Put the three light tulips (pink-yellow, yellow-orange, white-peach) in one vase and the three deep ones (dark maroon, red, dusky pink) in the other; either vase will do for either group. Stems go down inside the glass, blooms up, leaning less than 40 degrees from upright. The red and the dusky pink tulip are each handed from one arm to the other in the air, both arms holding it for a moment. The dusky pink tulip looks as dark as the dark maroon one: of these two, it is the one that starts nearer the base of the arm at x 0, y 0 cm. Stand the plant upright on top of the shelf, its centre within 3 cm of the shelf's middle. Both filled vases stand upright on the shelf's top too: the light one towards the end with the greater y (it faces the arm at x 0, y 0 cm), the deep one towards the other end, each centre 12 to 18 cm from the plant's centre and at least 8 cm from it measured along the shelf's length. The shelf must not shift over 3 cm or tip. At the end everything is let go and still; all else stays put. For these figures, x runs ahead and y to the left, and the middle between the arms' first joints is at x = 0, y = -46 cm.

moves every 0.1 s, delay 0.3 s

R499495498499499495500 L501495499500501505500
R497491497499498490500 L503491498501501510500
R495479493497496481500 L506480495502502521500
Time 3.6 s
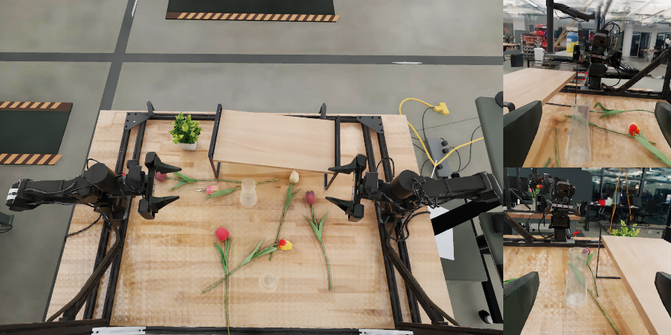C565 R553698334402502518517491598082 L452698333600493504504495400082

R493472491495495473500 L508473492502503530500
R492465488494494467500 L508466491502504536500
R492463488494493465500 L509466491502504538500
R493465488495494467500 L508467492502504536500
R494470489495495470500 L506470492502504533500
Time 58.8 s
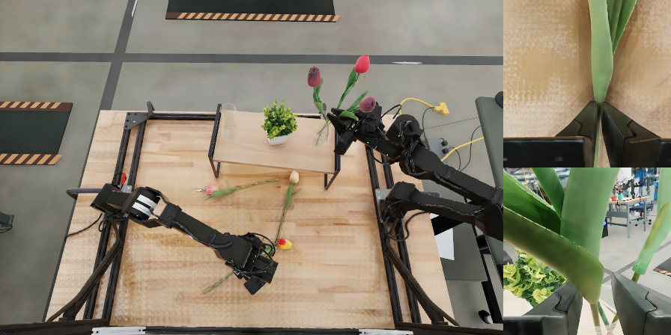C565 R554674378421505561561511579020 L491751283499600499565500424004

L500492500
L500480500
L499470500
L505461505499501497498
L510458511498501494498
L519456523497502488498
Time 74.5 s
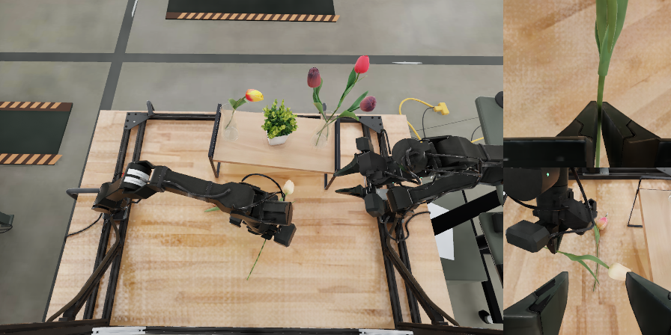C565 R552676324419559500501500600040 L513723303534593489581465453003

L465439508514526479498
L459443509517526477498
L456447510518526477498
L452452511521525476498
L449456512523524475498
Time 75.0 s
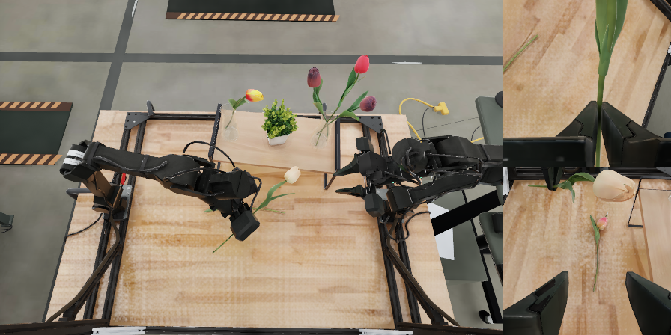C565 R552676324419559500501500600040 L498692307558580485536459416003

L461462522520514476498
L474464531516506478498
L495468546509493481498
L508468556503485483498
L511470563500481485498
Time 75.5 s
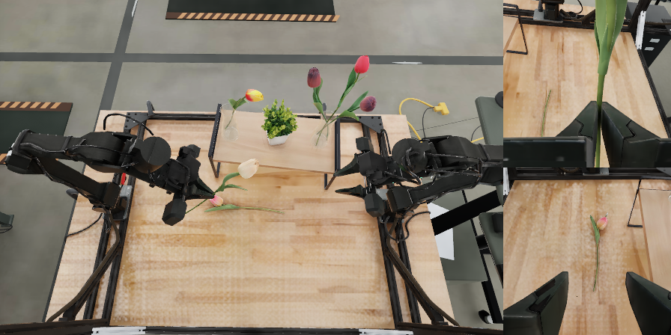C565 R552676324419559500501500600040 L477670315581557484490487401003

L508469564500480486498
L501469564502480486498
L497469564503480486498
L489469564504480486498
L485469563504481487498
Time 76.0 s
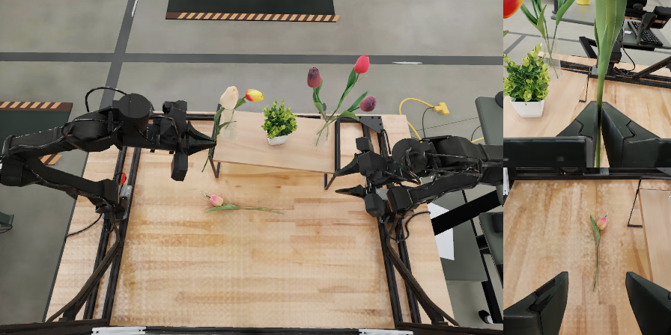C565 R552676324419559500501500600040 L480656344593534511514493401003

L492475555504484489498
L499480548504487491498
L517490534502493495498
L528497527501497498498
L527500516
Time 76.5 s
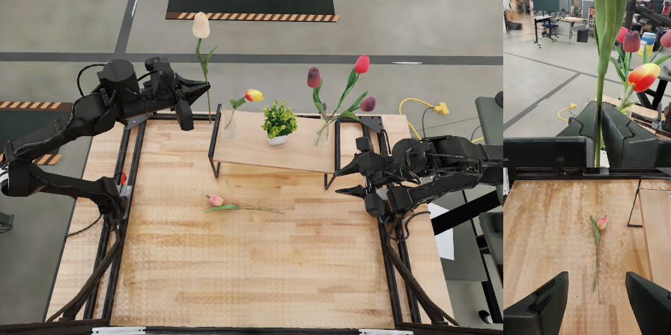C565 R552676324419559500501500600040 L476643373590514541542494409003

L518499510
L508497504
L502496501
L499497499
L500498500
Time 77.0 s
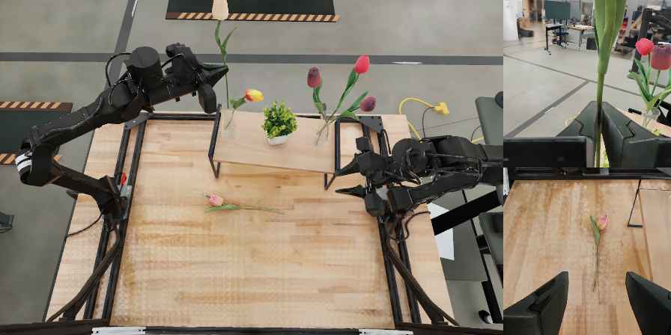C565 R552676324419559500501500600040 L487643386588510546547493412003

L499497499
L499497499
L499498500
hold
hold
hold
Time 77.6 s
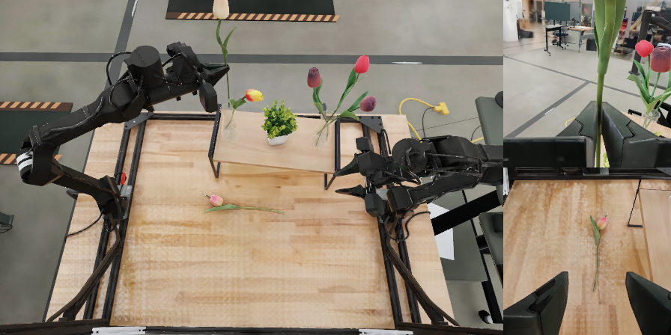C565 R552676324419559500501500600040 L487642386588509546547493412003

hold
L500503499
L499507499500499499498
L498514498
L498519498
L499525500
L500528502498500500498
L501531503496500500498
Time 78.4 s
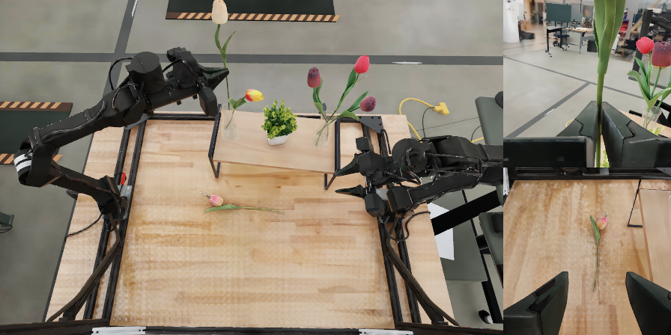C565 R552676324419559500501500600040 L487646385588508547548493412003

L500533504495500501498
L501535503495500501498
L501534502495500501498
L501533500495500501498
L500532499496500501498
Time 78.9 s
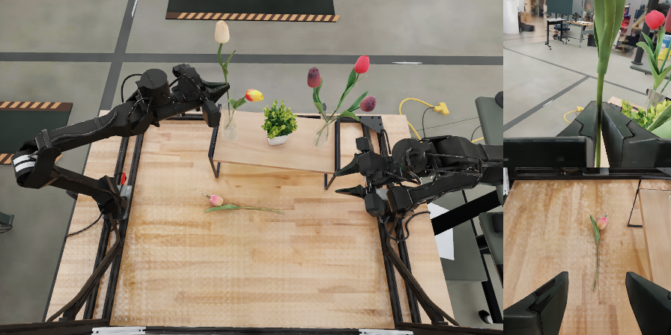C565 R552676324419559500501500600040 L486661386587512547548489413003

L500524499497501501514
L500516499498500500506
L501506499499500500515
L501502499499500500510
L500500500500500500509
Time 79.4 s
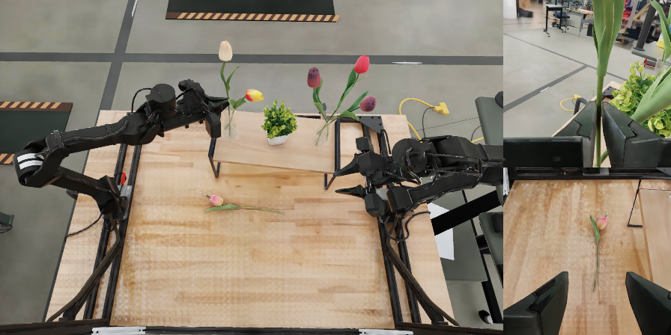C565 R552676324419559500501500600040 L486675386587516546548484414005

hold
hold
hold
hold
hold
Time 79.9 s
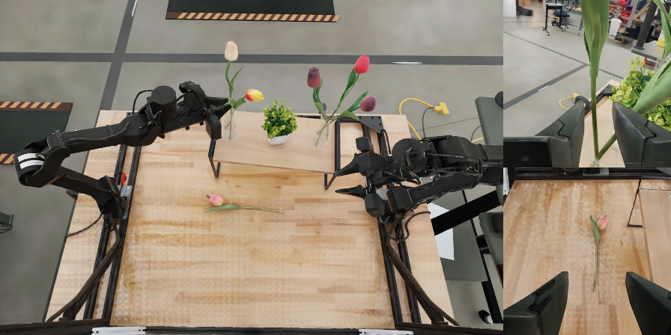C565 R552676324419559500501500600040 L486677386587517546548483414020

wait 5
L495499498
L491498495
L480498491
L471497486
L463495480500501502512
L458493476500501502512
L468499468505506507515
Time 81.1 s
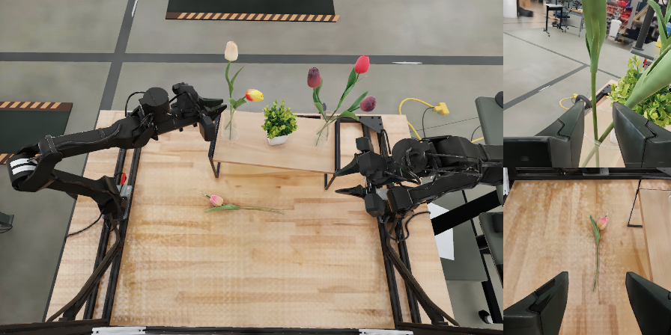C565 R552676324419559500501500600040 L481676383587516546548483414020

L479506461511511512509
L495518454518518518506
L506525450523523521500
L508528448526526521500
L504527449526526520500
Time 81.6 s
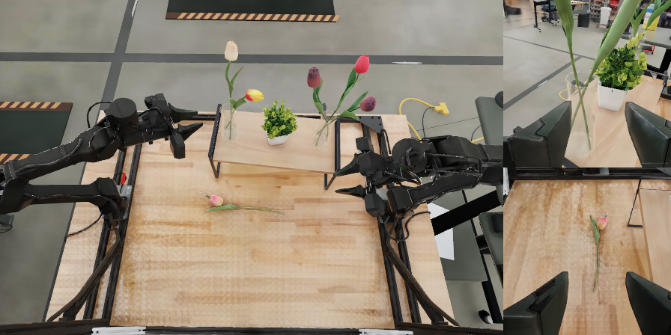C565 R552676324419559500501500600040 L466675368590522538539498408039

L499527450527527518500
L496525451527528516500
L492524454527529514500
L489524456527530513500
L495519468529529513500
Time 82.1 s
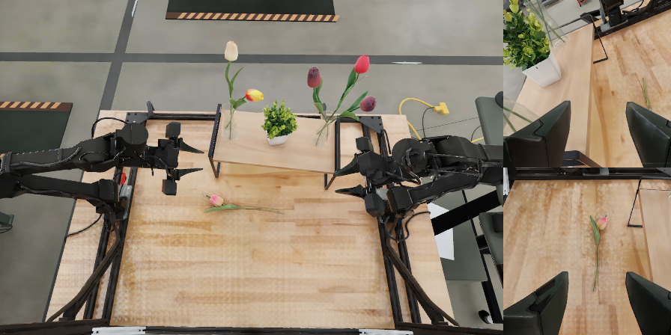C565 R552676324419559500501500600040 L468688342590543510488545411040

L501514476530527514500
L511508490531525514500
L518505497531524515500
L523506502530525515500
L524508502529527516500
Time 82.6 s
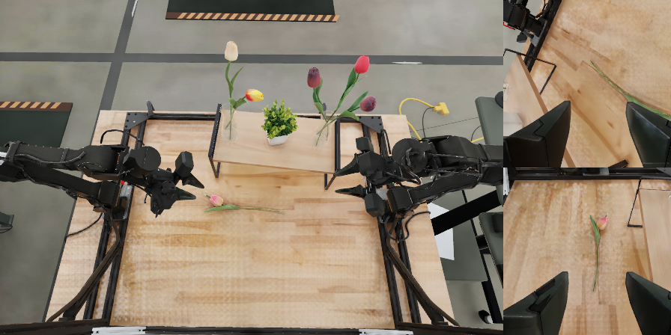C565 R552676324419559500501500600040 L467696326577564494439569460040

L524511503527529516500
L524512502525530516500
L522516502523531517500
L522519502522531518500
L521522502520533518505
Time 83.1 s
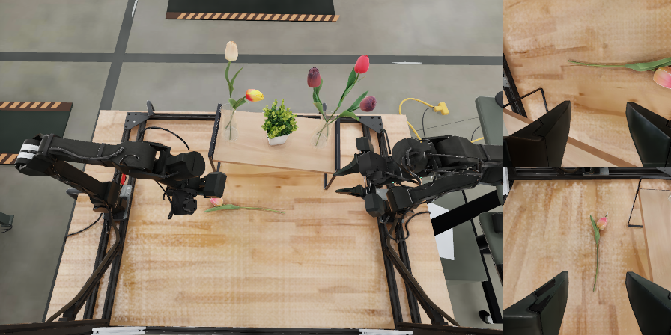C565 R552676324419559500501500600040 L478700326554584500419552527040

L520524502517534519505
L518526503515535520500
L516528503513536520500
L513529503510534519500
L511528502508532518500
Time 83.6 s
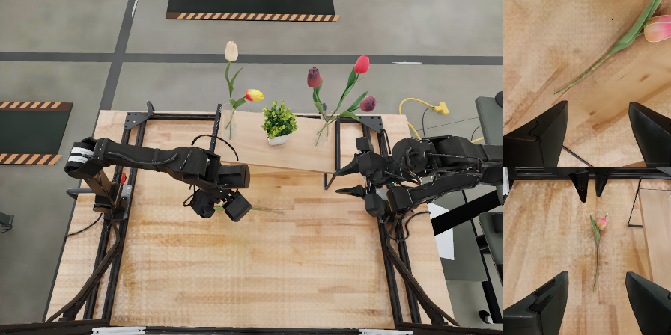C565 R552676324419559500501500600040 L490711326527596507441511580044

L508521502506524514500
L505515501504516509500
L502507500501507504500
L501502500
L500499501
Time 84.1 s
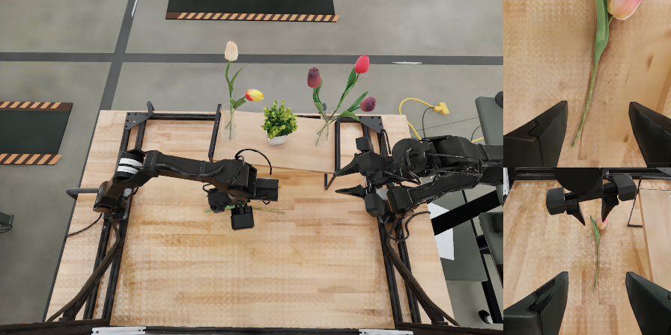C565 R552676324419559500501500600040 L495724327503599513490487599044

hold
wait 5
L501507501
L501512501
L501527504501500500488
L502538506501500500488
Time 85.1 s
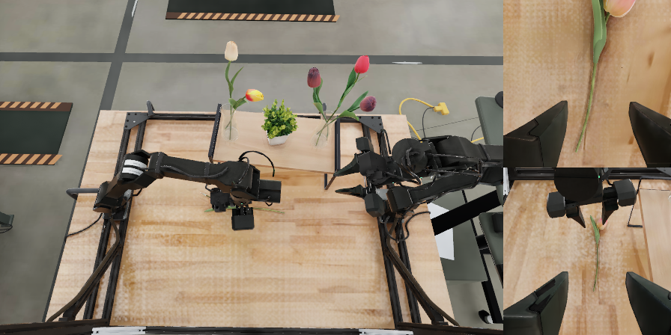C565 R552676324419559500501500600040 L496725327501599514494486599044

L502542506500500500485
L503540506500500500492
L502532504500500500494
L501526505
L500516503
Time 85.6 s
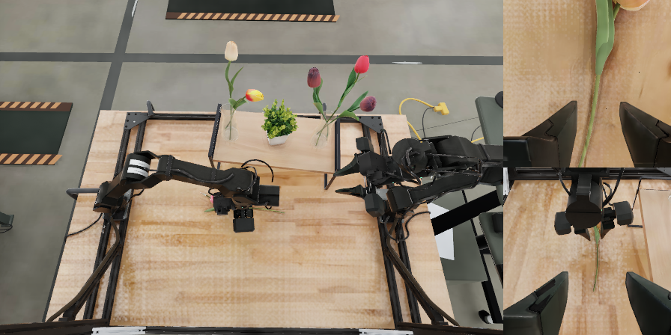C565 R552676324419559500501500600040 L496741329501599514494486599029

L500510501
L500505500
L500502501
hold
hold
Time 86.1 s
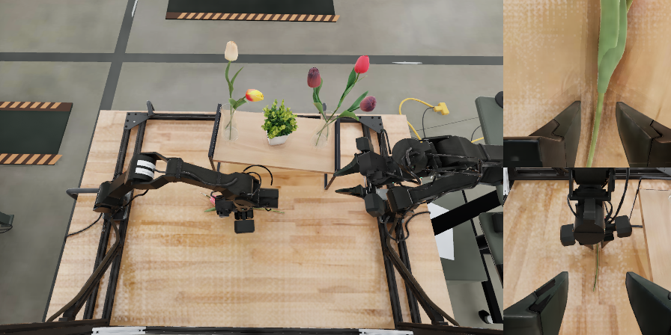C565 R552676324419559500501500600040 L496750331501599514494486599025

L500501500500500500476
L500501500500500500476
L500501500500500500488
hold
hold
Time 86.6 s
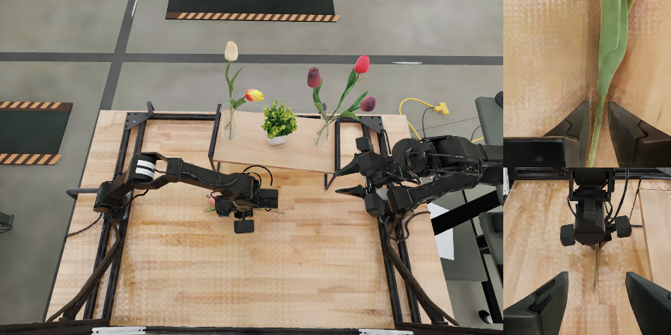C565 R552676324419559500501500600040 L496750331501599514494486599009

hold
L500494500
L500488499
L501474498500498499498
L499464497
L501456494499491493498
L502453492497484488498
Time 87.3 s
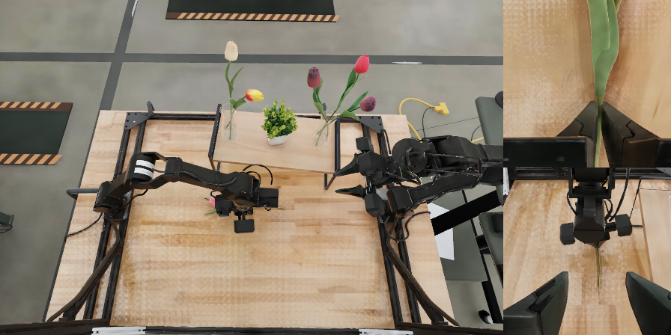C565 R552676324419559500501500600040 L496748331501599514494486599003

L505452492494474481498
L506453496491468477499
L503453498488465476499
L502453497486466476498
L498452498483467476499
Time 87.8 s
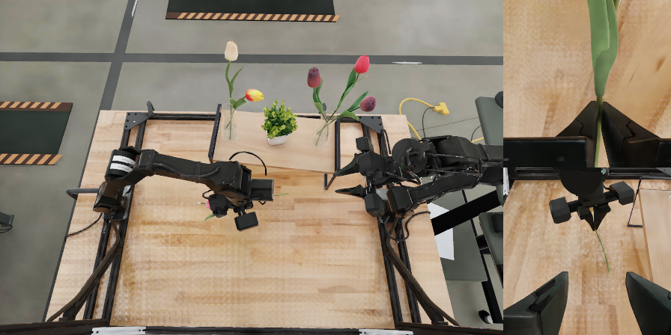C565 R552676324419559500501500600040 L497725328517598512466495594003

L496452498481468476499
L493452497477469477498
L490452498476471477498
L487453498473473478498
L485453498471474478499
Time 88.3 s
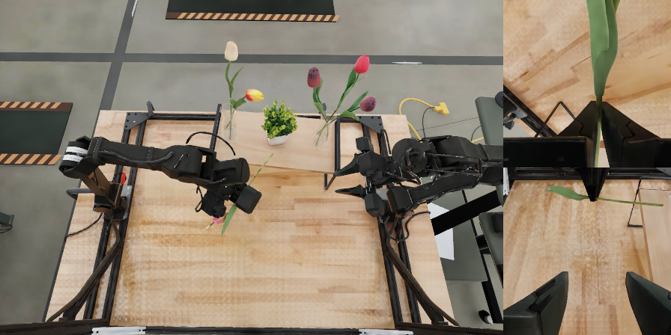C565 R552676324419559500501500600040 L497701328551586507427539555003

L482455499469476479499
L480455499468478478498
L477456499467481479499
L475457499465483479499
L477461508465483480499
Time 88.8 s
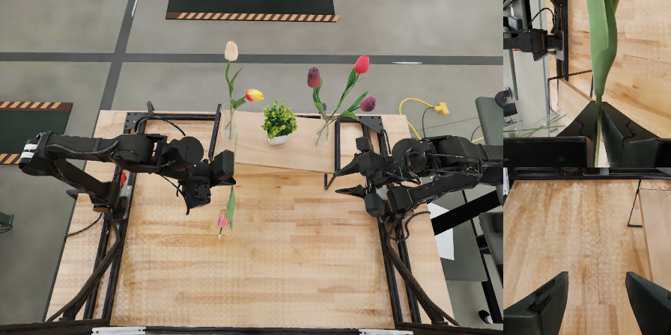C565 R552676324419559500501500600040 L491680327576564502436576498003

L481464517465482481499
L489468536466479483499
L495471549466477484499
L496474560467476483499
L494474561468476482499
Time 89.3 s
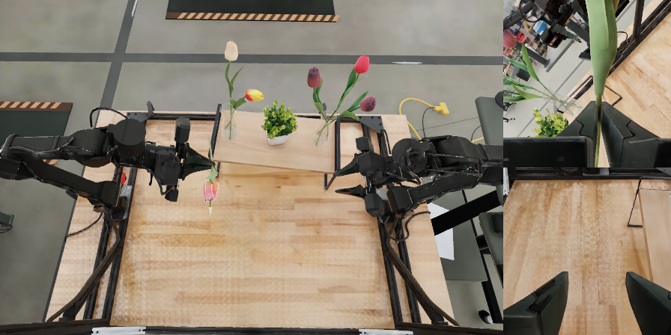C565 R552676324419559500501500600040 L479658332595530504480570431003

L487473562469477479499
L483473561471478478499
L490478555477483480499
L500483547482487483499
L518493534490493491499
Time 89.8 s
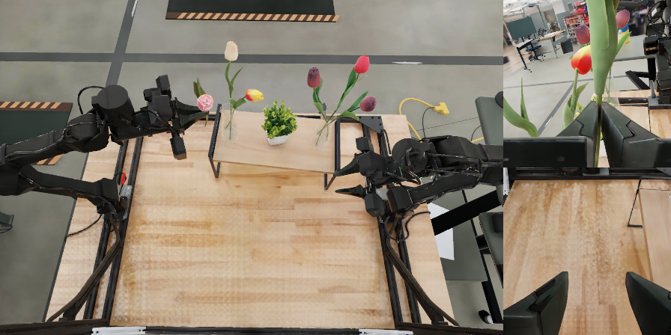C565 R552676324419559500501500600040 L475646361594509534531520407003

L529499526496497496499
L526502516
L518502511
L508499504
L503498502
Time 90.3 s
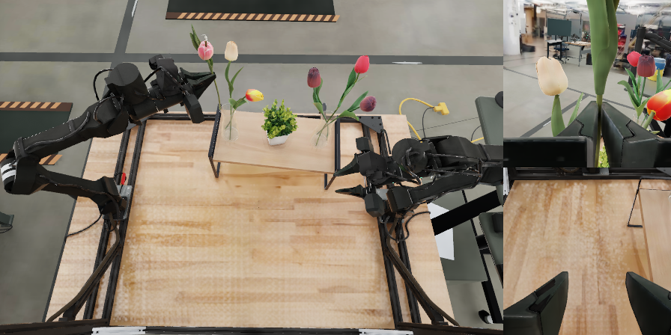C565 R552676324419559500501500600040 L479641379588500548547492412003

hold
hold
hold
hold
L500503500
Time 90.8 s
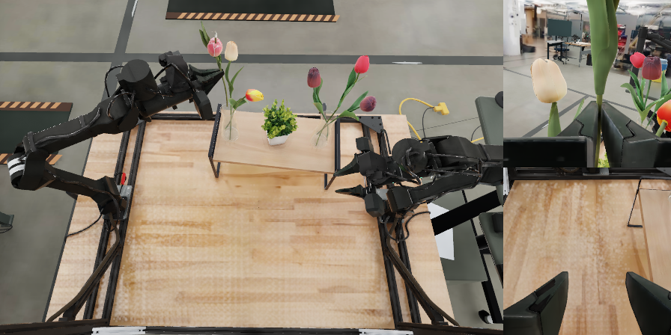C565 R552676324419559500501500600040 L484641382588500548548492412003

L500506500
L500515501
L499520501
L499525502
L499528502
L498531502
L498534502500501499499
